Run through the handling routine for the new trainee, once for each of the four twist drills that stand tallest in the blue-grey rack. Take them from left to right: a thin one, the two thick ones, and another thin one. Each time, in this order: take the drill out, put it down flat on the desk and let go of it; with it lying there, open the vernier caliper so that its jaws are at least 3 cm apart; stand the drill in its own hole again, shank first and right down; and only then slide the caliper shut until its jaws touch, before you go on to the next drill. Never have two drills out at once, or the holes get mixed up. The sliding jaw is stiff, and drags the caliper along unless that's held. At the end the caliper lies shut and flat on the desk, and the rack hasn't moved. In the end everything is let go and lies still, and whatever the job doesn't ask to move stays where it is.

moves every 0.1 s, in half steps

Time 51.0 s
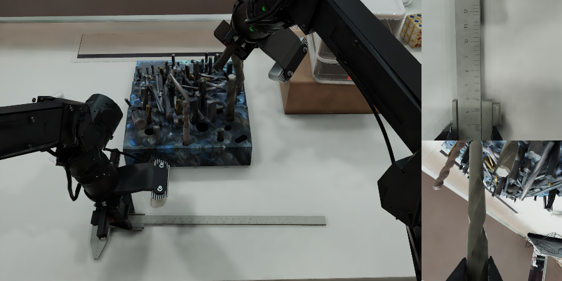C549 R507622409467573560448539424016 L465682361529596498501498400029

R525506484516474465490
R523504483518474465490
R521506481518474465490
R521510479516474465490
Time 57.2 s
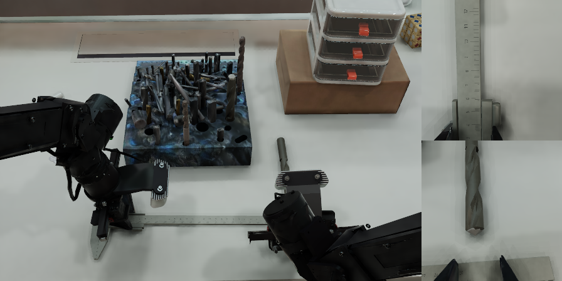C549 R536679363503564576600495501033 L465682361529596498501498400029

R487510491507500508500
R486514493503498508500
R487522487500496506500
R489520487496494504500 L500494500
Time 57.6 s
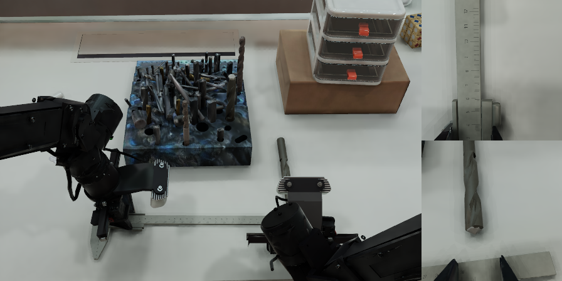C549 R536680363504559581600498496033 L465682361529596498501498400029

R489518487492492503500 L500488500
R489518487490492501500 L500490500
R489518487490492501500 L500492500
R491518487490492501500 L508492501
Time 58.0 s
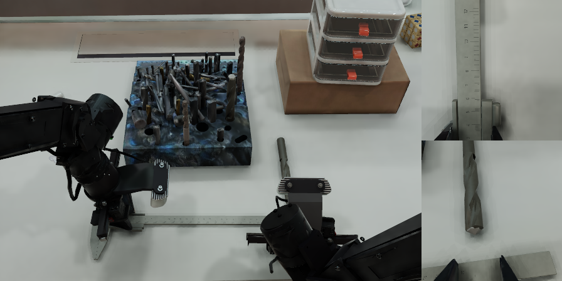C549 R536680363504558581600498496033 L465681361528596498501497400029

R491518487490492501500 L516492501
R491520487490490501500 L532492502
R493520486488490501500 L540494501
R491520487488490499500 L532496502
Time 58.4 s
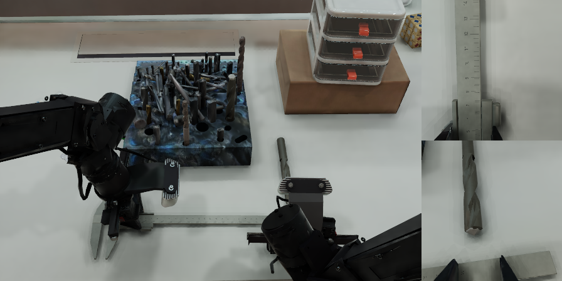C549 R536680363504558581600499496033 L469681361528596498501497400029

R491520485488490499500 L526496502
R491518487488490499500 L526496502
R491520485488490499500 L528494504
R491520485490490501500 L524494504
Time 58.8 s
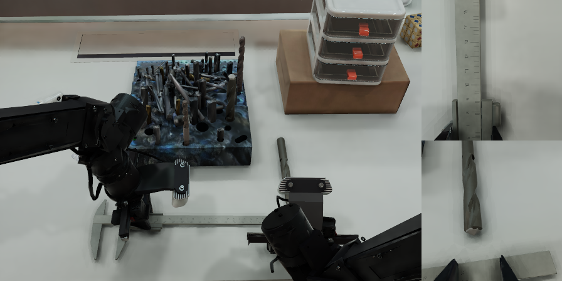C549 R536680363504558581600499496033 L473681361528596498502497400029

R489518487490490501500 L518494503
R491520487488490499500 L516498503
R491520485488490499500 L518502503
R489520485488490499500 L520502503
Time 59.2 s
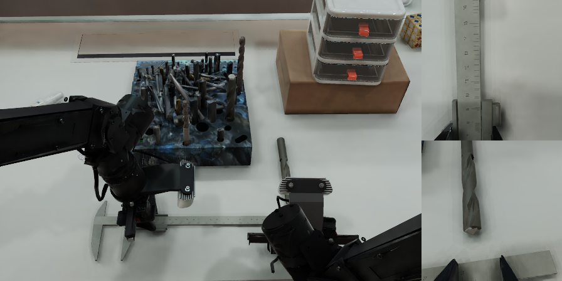C549 R536680363504558581600499496033 L475682361528596497502497400029

R489518487488490501500 L516500505
R489518487490490501500 L512500505
R489518487490490501500 L510500505
R489518485490490501500 L510500505
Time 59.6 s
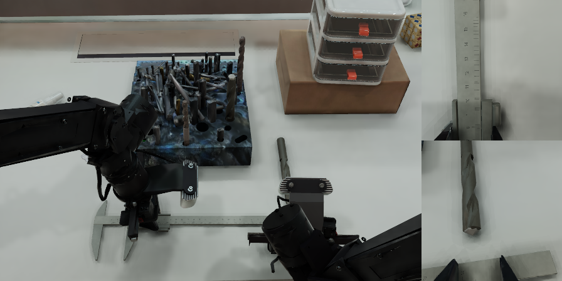C549 R536680363505558581600499495033 L476682361528596498501497400029

R489518485488490499500 L508500503
R489518487488490499500 L506500502
R487518487490490501500 L506500502
R487518485490490501500 L504500502
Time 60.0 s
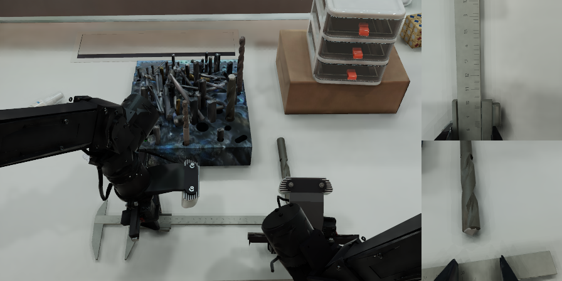C549 R537680363505558581600498495033 L476682361528596498501498400029

R487518485490490501500 L504500502
R489518485490490501500
R489518487490490501500
R487502489490490501500
R487488491488490501500
R486482507490490501500
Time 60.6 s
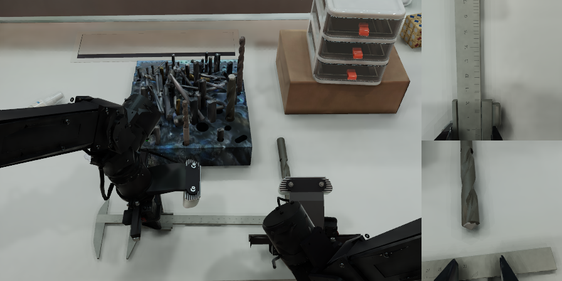C549 R537680362504562578600496498033 L477682362528596499500499400029

R484474527496492504500
R483482547502494506500
R480490559503496508500 L496500498
R479490545505496508500 L496500498
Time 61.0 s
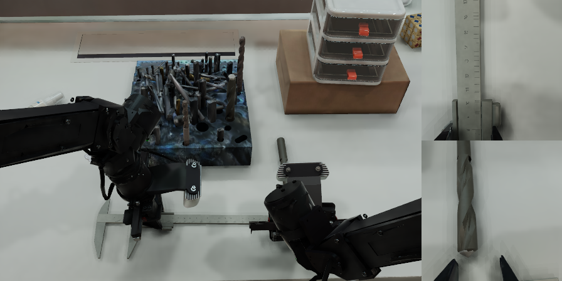C549 R537680369505565576600494499033 L477682362528596499500499400029

R477492539507496508500 L498500496
R480498537507496508500 L498500496
R482498531505496508500
R483502515503494508500
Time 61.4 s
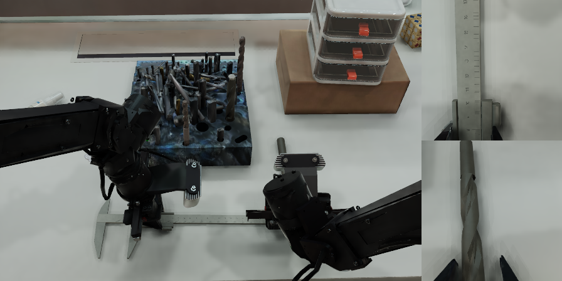C549 R536681374504563578600496498033 L477682362528596499500499400029

R484504505502494506500
R486504501500494504500
R486504499498494504500
R488504497498494504467
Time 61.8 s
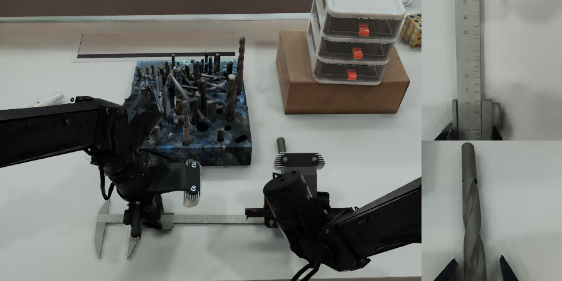C549 R536681375503561579600497498026 L477682362528596499501499400029

R488504497496494504467
R490504497496494502480
R492504497498494502485
R492504495498496502485
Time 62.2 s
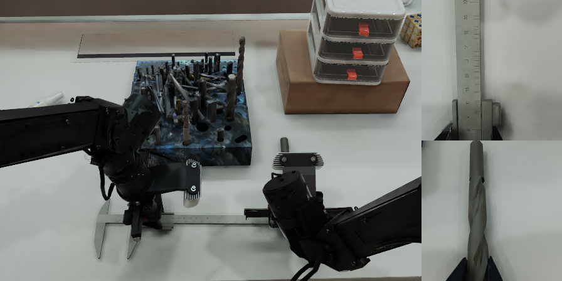C549 R535681375503562579600498498016 L477682362529596499501498400029

R492502497498496502485
R492494497
R492486495
R492476497
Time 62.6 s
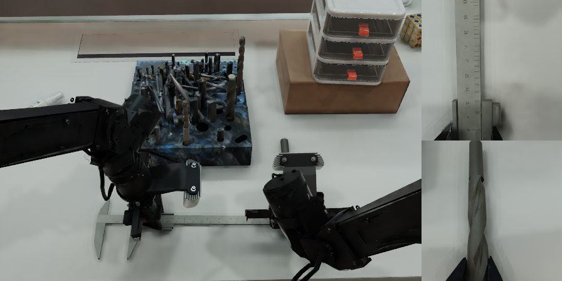C549 R536681374503563577600496499016 L477682362529596498501498400029

R492464501
R490466505504498506490
R487472511508498506490
R487474515510500507490
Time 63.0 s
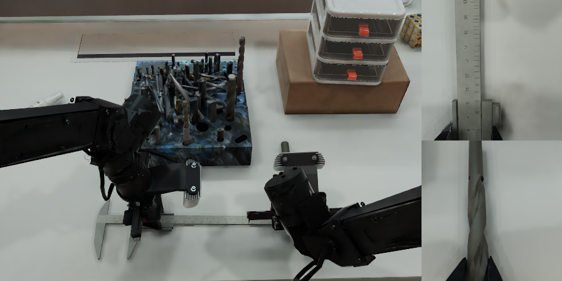C549 R536680372503566575600495501016 L477682361529596498501498400029

R487472515509500509490
R487474515509500509490
R487474515509500509490
R489474515510502507490
R493478514510502505490
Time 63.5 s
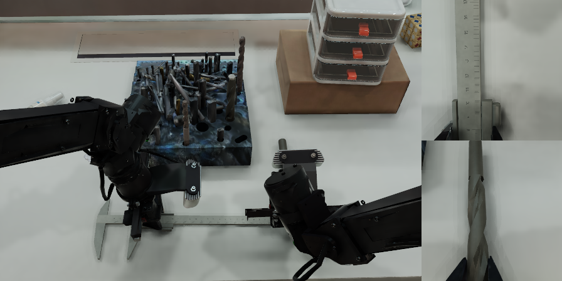C549 R535678373501565576600497501016 L477682361529596498501498400029

R495484510508502503490
R500492506
R502496502
R502496502
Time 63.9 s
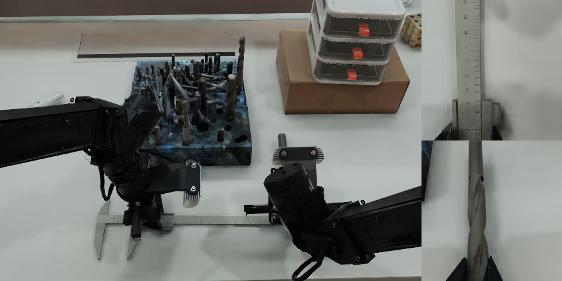C549 R534677374501563577600498501016 L477682361529596498501498400029

hold
hold
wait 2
R498494502497504508490
R496490506495510514490
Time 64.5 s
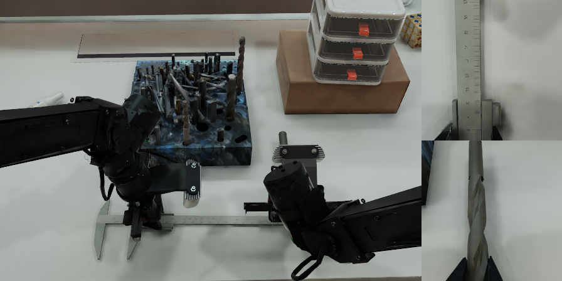C549 R534675375501563578600500499016 L477682361529596498501498400029

R494486508492516524490
R494488506488518527490
R492484505486520533490
R490482507486522537490
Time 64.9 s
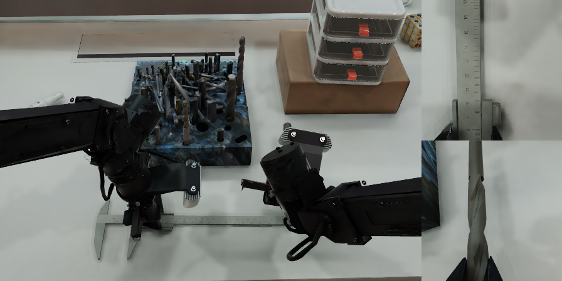C549 R532671378499566575597518486016 L477682361529596498501498400029

R487478509486524537490
R487474511484524537490
R487470513484524537490
R485468513484524537490
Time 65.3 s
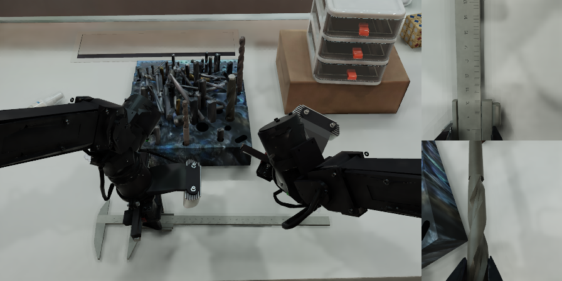C549 R530664382495570572587538469016 L477682361529596498501498400029

R483468513484524537490
R483466515483524539490
R483466517484524537490
R483468517484524537490
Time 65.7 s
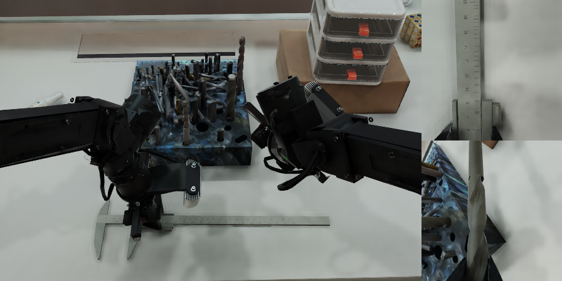C549 R526655386490571569571554455016 L477682361529596498501498400029

R481468517484522537490
R479466519484522537490
R479464521484524537490
R479464519484524537490
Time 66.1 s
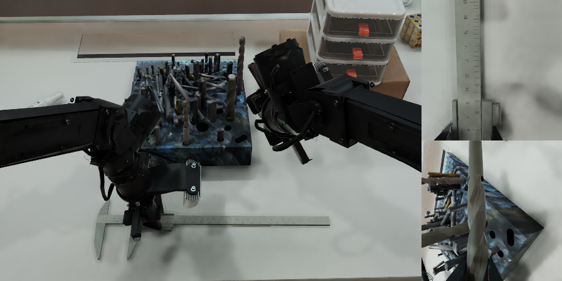C549 R521645392483572567545567441016 L477682361529596498501498400029

R479466519484522537490
R477466519484522537490
R477464521484522537490
R477464521484522537490
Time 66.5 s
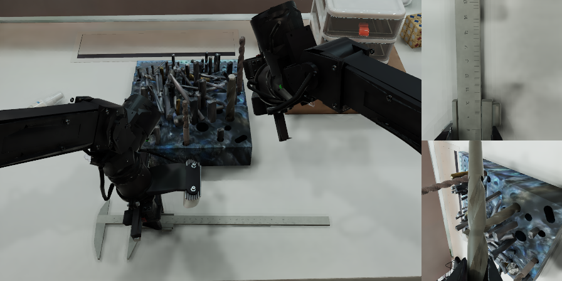C549 R517635398477571567519571432016 L477682361529596498501498400029

R479466521484522537490
R477468519483522539490
R477470519483522539490
R477470519483522539490
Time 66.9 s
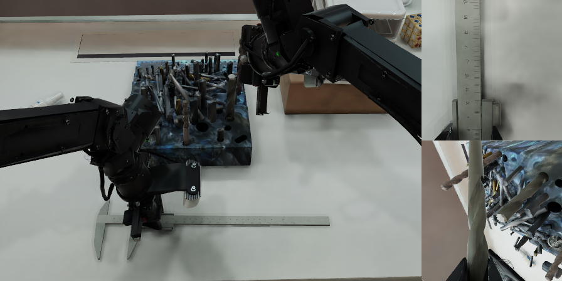C549 R513626403471568567490568427016 L477682361529596498501498400029

R479472517484522537490
R479474517484522537490
R479478515481522539490
R479482515481522539490
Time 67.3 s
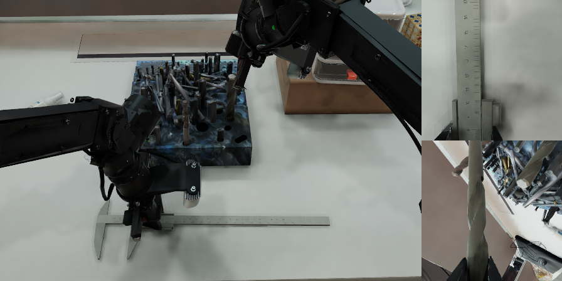C549 R509619408466565568463558427016 L477682361529596498501498400029

R479486513481522539490
R479488511484522537490
R482492507484522537490
R484496507481522539490
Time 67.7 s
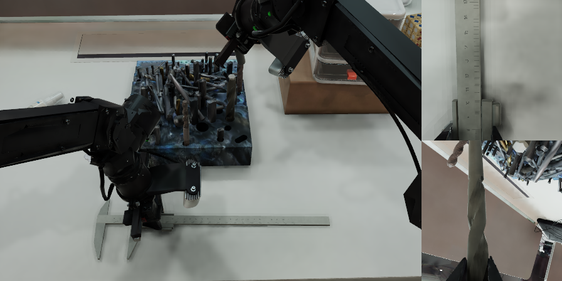C549 R506616411464561570440542432016 L477682361529596498501498400029

R482502503481520539490
R482506501482520537490
R486512499480518533490
R486520497480514531490
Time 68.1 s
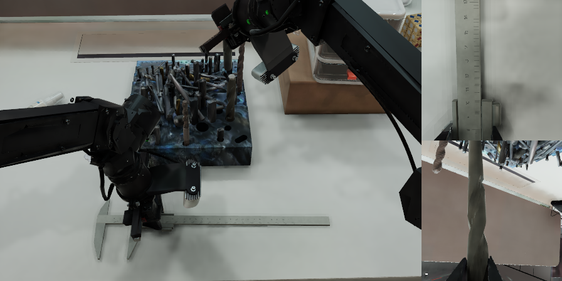C549 R504615412462560570425524439016 L477682361529596498501498400029

R486532493480510525490
R491538491481506519490
R492542494483498509490
R492540497488492503490
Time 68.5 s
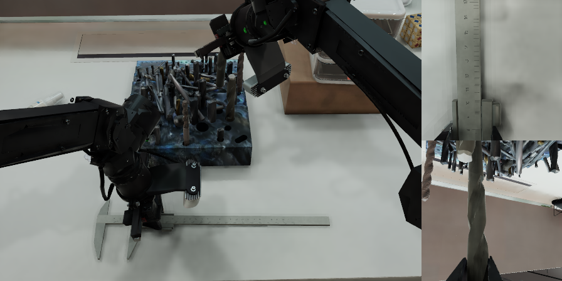C549 R503621411461563567419510442016 L477682361529596498501498400029

R492540499490490499490
R492542497490490497490
R492536494492490499490
R494528494494492500490
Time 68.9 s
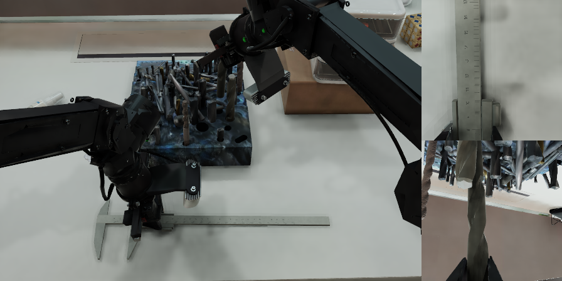C549 R503628411460567563421510440016 L477682361529596498501498400029

R494524496494492500490
R492516495494492502490
R492522495494490502490
R494524494496486502490
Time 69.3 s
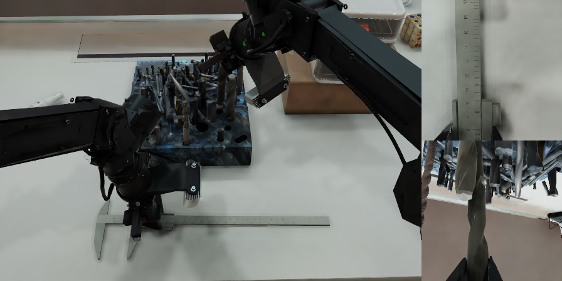C549 R503631412460568562422510438016 L477682361529596498501498400029

R494520494496488502490
R494510494496490502490
R492502494498492502490
R494502494498494502490
